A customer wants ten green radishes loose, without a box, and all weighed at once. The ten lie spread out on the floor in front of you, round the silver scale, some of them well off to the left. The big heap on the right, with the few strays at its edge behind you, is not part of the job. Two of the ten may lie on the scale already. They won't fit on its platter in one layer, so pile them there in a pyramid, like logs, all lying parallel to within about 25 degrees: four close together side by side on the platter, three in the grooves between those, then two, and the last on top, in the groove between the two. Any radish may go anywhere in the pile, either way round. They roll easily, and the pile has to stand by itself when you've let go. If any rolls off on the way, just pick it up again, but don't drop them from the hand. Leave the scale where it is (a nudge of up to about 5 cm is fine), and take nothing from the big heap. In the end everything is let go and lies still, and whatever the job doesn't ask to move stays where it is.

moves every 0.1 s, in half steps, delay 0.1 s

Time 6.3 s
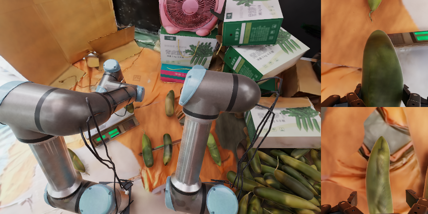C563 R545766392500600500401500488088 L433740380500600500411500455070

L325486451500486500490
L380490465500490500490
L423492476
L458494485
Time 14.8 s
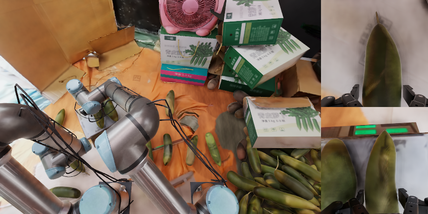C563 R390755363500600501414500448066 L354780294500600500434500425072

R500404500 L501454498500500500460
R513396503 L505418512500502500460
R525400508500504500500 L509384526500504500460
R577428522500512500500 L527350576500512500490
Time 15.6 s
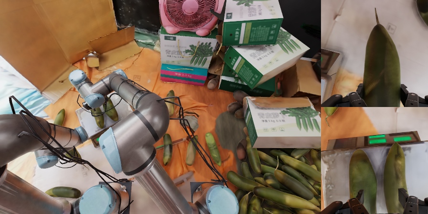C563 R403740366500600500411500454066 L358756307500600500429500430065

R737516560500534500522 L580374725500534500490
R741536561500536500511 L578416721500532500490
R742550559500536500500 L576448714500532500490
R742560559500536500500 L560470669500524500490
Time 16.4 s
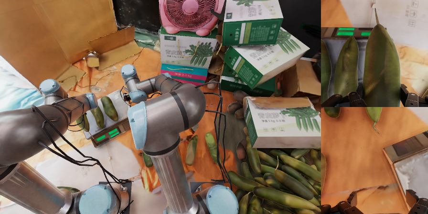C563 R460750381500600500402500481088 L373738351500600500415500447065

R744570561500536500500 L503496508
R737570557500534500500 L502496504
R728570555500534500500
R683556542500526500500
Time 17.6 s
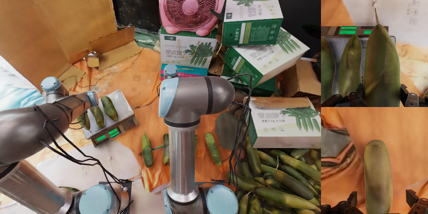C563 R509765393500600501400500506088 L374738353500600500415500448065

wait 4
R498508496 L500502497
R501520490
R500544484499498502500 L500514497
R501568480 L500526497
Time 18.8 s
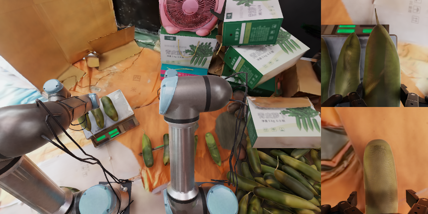C563 R509774391500600500400500506088 L374744353500600500414500448065

R500542497 L500580500
R498528499 L501562498
R499508502500500500460 L501546498
R499494502500500500460 L501532498
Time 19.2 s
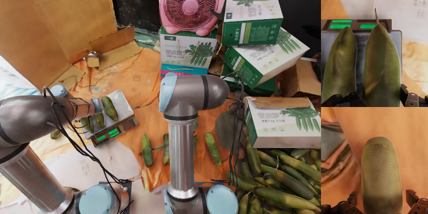C563 R509780390500600500400500506088 L374754353500600500414500448065

R499482502500500500460 L501520498500500500514
R498474499 L500512500500500500506
R499460502500500500460 L500508500500500500506
R499452502500500500460 L500506500500500500506
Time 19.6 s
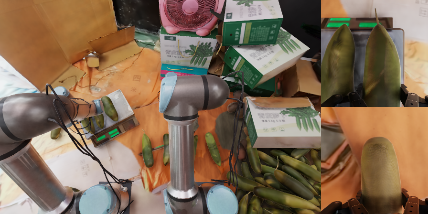C563 R509779390500600499400500506067 L374756353500600500414500448065

R484416500500498500460 L500492500500500500506
R472384499500494500460 L501480498
R419350493500484500490 L501440498
R370326488500474500490 L500402500
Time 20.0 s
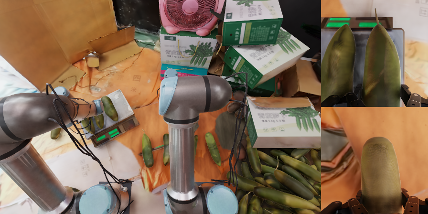C563 R508770390500600499400500505067 L374756352500600500414500448071

R322314486502462501490 L498396487500498500500
R288310482503456500490 L495400475501494498500
R268342481502452501490 L483428422501480498500
R257374477502450501490 L475454373500466500500
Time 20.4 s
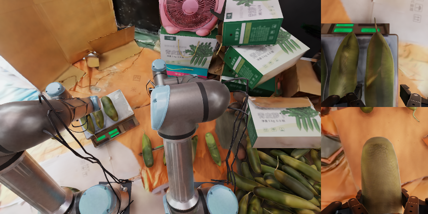C563 R490750389500600499400500492067 L373745351500600500415500448071

R252416478502448501490 L465476324500454500510
R249448475502448501490 L460488293500444500510
R249474475500448500490 L456508273500440500510
R249488475500448500490 L455524262500438500510
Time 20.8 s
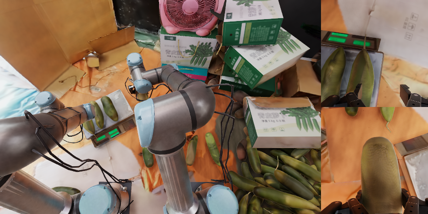C563 R461738387500600499404500472067 L370741333500600500425500434073

R279494477500454500490 L454546257500436500505
R309496479500460500490 L456564255500436500500
R366498484500472500490 L456576255500434500500
R413498491500482500490 L456584255500434500500
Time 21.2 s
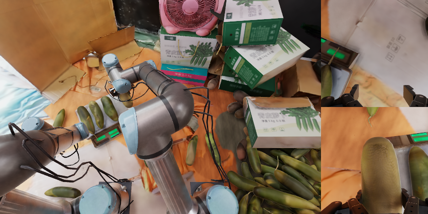C563 R434737384500600499411500454067 L364746304500600500445500417081

R450498494500490500490 L457590254500434500500
R474498496 L457590254500434500500
R486498498 L459590258500436500500
R493498499 L461588265500438500500
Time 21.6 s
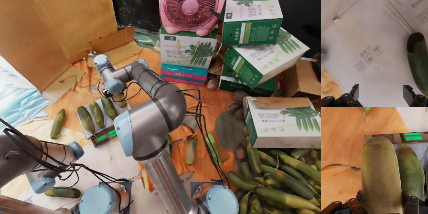C563 R426737383500600499414500449067 L358757275500600500469500405080

R496498499 L470570309500452500500
L478554354500462500500
L488534404500476500500
L493520444500486500500
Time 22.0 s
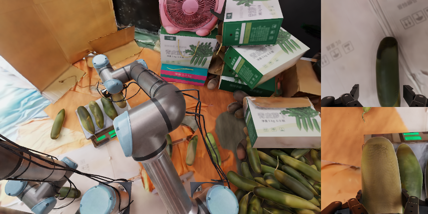C563 R425737383500600499414500448067 L353766251500600500490500400080

L496510470500492500500
L498506487
L498502496
hold
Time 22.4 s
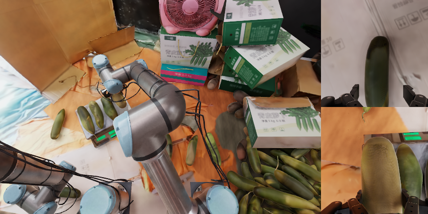C563 R425737383500600499414500448067 L353767246500600500495500400080

hold
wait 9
R502500501 L504508501
R503500503503500500490 L509518505500502500500
R505512504 L513538509500504500500
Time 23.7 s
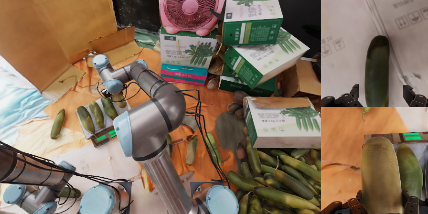C563 R425737383500600499414500448067 L353767246500600500495500400080

R506524505 L519558511
R507558504 L516566509
R506592502 L513570506
R504602501 L509564502
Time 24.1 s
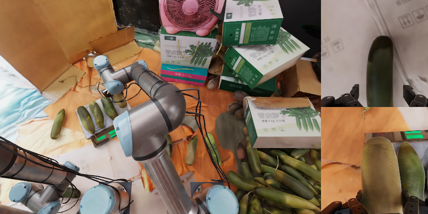C563 R426739384500600500414500449067 L354773247500600500494500400080

R503600500 L504558501
R501582498 L503542500
R501566498 L503528500
R503550497 L501510498498500499460
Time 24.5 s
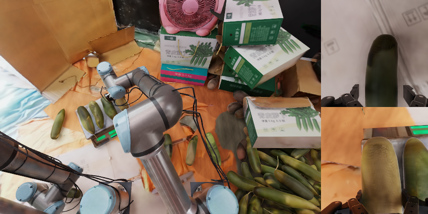C563 R426750384500600500414500449067 L355780248500600500494500400080

R503538497 L500496500498500499460
R503526497500500500514 L500484500498500499460
R501516498500500500506 L500476500
R501512498500500500506 L500464500500500500460
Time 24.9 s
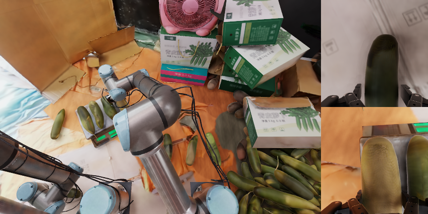C563 R426754384500600500414500449067 L355780248500600500494500400065

R501508498500500500506 L501456498500500500460
R501496498500500500506 L506420511500504500460
R503484497 L510388525500506500460
R503444497 L529354576500518500490
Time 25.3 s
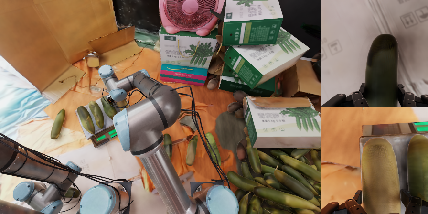C563 R426755384500600501414500449073 L355774248500600500493500400057

R501406498 L547330620500528500490
R506396487 L564316664500538500490
R513400476500502500500 L578308694500546500490
R541428432500510500500 L586310712500550500490
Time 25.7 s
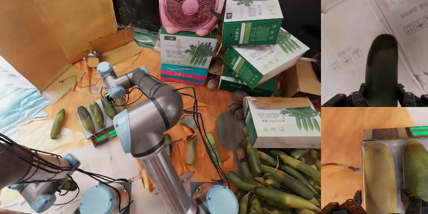C563 R426747384500600501414500449073 L359755261500600500483500401057

R566454388500516500500 L588312722500552500490
R591476346500520500515 L591346727500554500490
R608488318500524500515 L593382729500554500490
R621512300500526500515 L591422730500554500490
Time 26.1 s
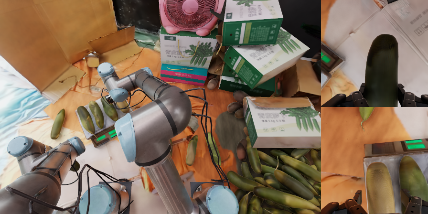C563 R433740373500600501412500453073 L369734287500600500462500407057

R626534291500528500515 L592454733500554500490
R628564285500528500505 L592476733500554500490
R629588284500530500500 L590490735500554500490
R629604284500530500500 L590496735500554500490
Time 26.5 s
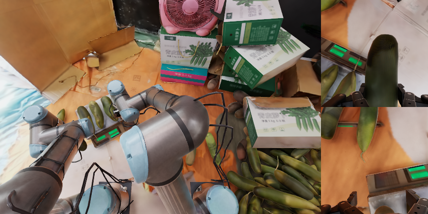C563 R448744348500600501407500463088 L379726315500600500443500418057

R629614284500530500500 L590500735500554500490
R623612294500528500500 L589502733500554500490
R617608307500526500500 L589502733500554500490
R590582350500520500500 L576502699500546500490
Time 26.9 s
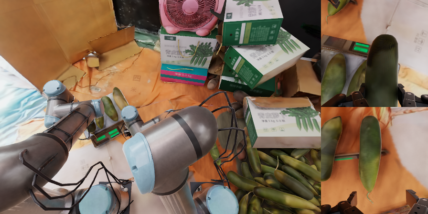C563 R463757323500600501403500475088 L389726343500600500426500433057

R565558392500514500500 L564502667500538500490
R539534433500508500500 L544502615500526500490
R521518463 L528502572500516500490
R511508481 L516502540500510500490
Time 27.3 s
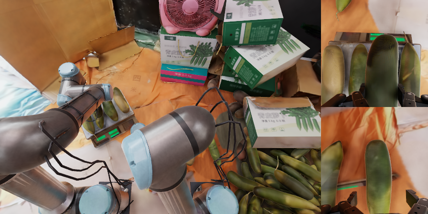C563 R472765308500600501402500482088 L397726364500600500416500446057

R505504491 L507502519
R503502497 L504502511
L502502504
hold
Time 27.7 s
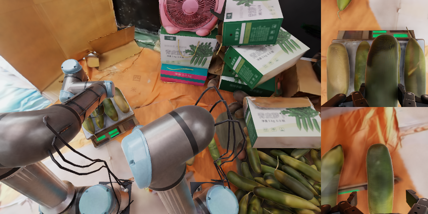C563 R473766307500600501402500482088 L399726367500600500414500449057

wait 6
L498512499500498500490
L498524499
R500510497 L498560499
R498518493499502502500 L500592497
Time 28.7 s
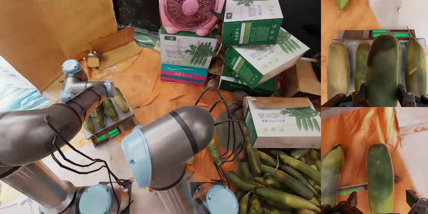C563 R473766307500600501402500482088 L399727368500600500414500449057

R498542490 L500598497
R498564487 L500596497
R499572489 L500578497
R499574492 L498562499
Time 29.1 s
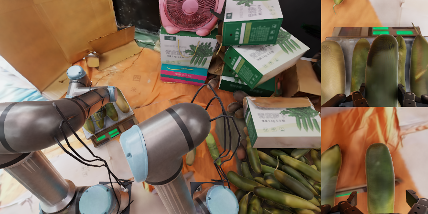C563 R472770306500600500401500483088 L399738368500600500414500449057

R498566496 L498544499
R498558496 L498532499
R498542499 L498520499500498500514
R498528499 L498514499500498500506
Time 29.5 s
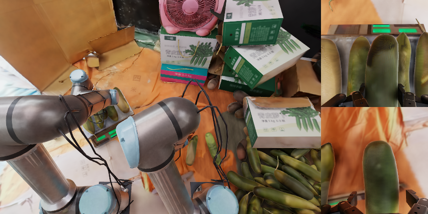C563 R473778306500600500401500483088 L399744368500600500414500449057

R498508499500502500460 L498508499500498500506
R498494499500502500460 L500504497500500500506
R498482499500502500460 L500492497500500500506
R498474499 L500480497
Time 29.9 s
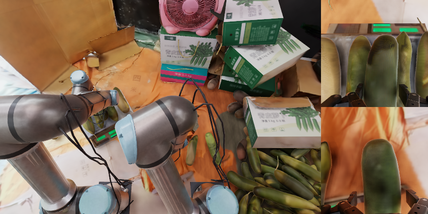C563 R472780306500600500401500484082 L399745368500600500414500448065

R500464497500500500460 L500440497
R500456497500500500460 L500402500
R492420509500498500460 L486396498500502500500
R483386520500496500460 L473400498500504500500
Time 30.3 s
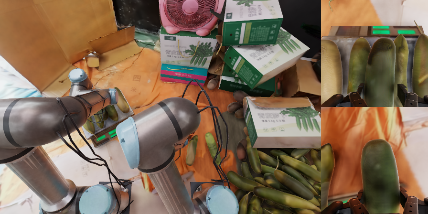C563 R472776306500600500401500484065 L399739367500600500414500448063

R451352563500490500490 L420428486500516500500
R419326602500484500490 L372454476500524500500
R391310641500478500490 L326482468500534500518
R371300666500474500490 L292502462500540500518
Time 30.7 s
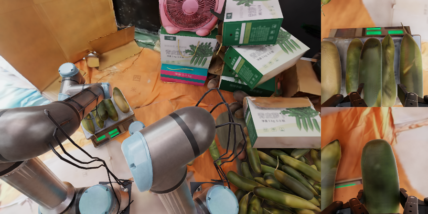C563 R468761312500600500402500481065 L391730366500600500412500453063

R360298680500472500490 L272546458500544500518
R353300688500472500490 L261586454500546500518
R350334691500472500490 L256624452500546500511
R349366692502472501490 L254650451500548500500
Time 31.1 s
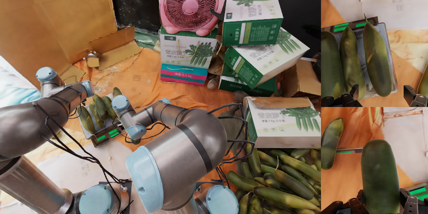C563 R451738333500600499405500470065 L365734361500600500405500469081

R349414692500470500490 L254666451500548500500
R348448694500470500490 L254676451500548500500
R353472688500470500490 L284658456500542500500
R360488680500472500490 L313640459500536500500
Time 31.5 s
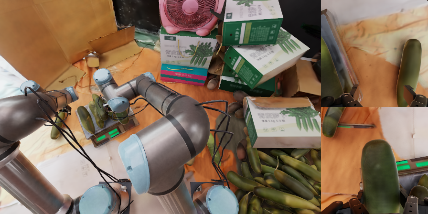C563 R433726357500600499409500459065 L336753356500600500401500488081

R389496640500478500490 L369600471500524500500
R418500604500484500490 L416564480500516500500
R449500562500490500490 L454536489500508500500
R470500535 L476518495
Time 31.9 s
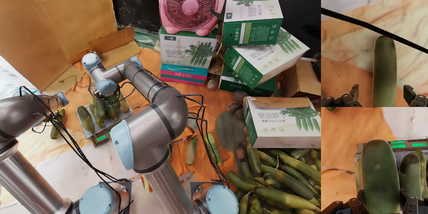C563 R419725375500600499413500450065 L318766352500600500400500500081

R486500517 L489508498
R491500508 L493504499
R495500503 L497502500
hold
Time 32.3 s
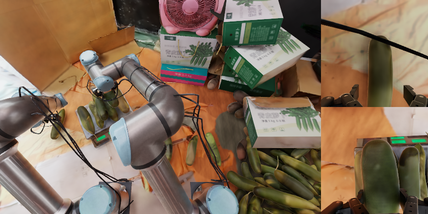C563 R417725378500600499414500448065 L316768352500600500400500501081

hold
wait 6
R501512498 L500506497
R501524498 L498514496
R501558498 L497536495
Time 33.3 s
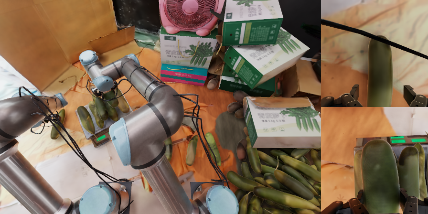C563 R416725378500600499414500448065 L316768352500600500400500501081

R501590498 L497556495500502500500
R500598500 L498568493
R500596500 L497570495
R500580500 L497564497
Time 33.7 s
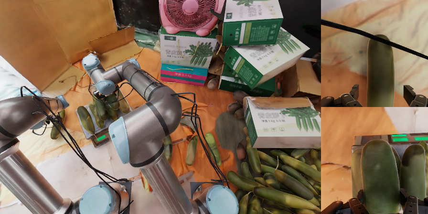C563 R416732378500600500414500448065 L316772351500600500400500501081

R501562498 L496558499
R501546498 L496542499
R501532498 L496530499
R501522498502500501514 L496510499500500500460
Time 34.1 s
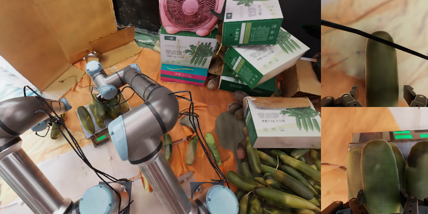C563 R416741378500600500414500448065 L316780351500600500400500502081

R500514500502500501506 L497496500500500500460
R500508500502500501506 L497484500500500500460
R500504500500500500506 L497476500
R500490500500500500506 L497462500502500501460
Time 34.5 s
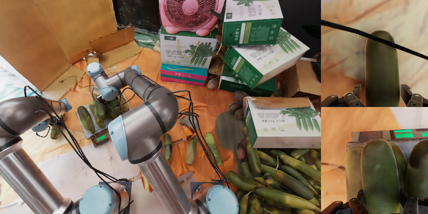C563 R416743378500600500414500448070 L316780351500600499400500502066

R501480498 L497454500500500500460
R501440498 L511418502500498500460
R500402500 L524386503500494500460
R509394492500502500500 L578350507500480500490
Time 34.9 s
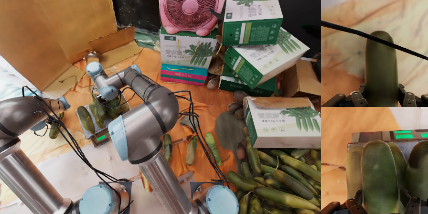C563 R417741378500600500414500448071 L316775351500600499400500501058

R522400484500504500500 L627326512502470501490
R565428453500512500500 L676312517502458501490
R604454423500520500500 L708306519502450501490
R644476395500526500510 L730308519500444500490
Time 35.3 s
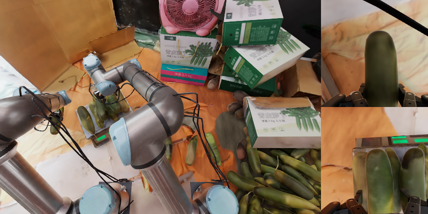C563 R419730376500600500414500450071 L329755353500600499400500490058

R670490375500530500510 L738312519500442500490
R687516361500534500510 L741350518500442500490
R695538354500536500510 L741384518500442500490
R699570350500536500500 L702428514500450500490
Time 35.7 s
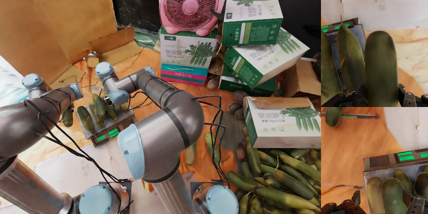C563 R438728362500600500408500460080 L357733355500600499405500467058

R701596348500536500500 L665458511500460500490
R702616347500536500500 L610478508500472500490
R702626347500536500500 L567490505500484500490
R702632347500536500500 L536494502500492500490
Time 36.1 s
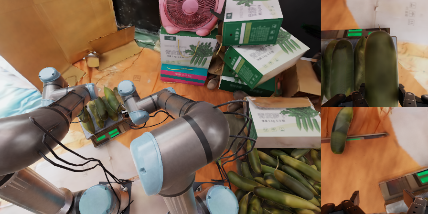C563 R462739345500600500403500474081 L378727357500600499413500451058

R700632345500536500500 L517496502
R698630349500536500500 L507498501
R694628350500536500500
R660606374500530500500
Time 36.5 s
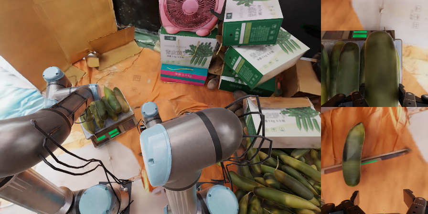C563 R486755327500600500401500489081 L381726357500600499414499449058

R626584398500522500500
R582552433500514500500
R548530460500508500500
R527516478
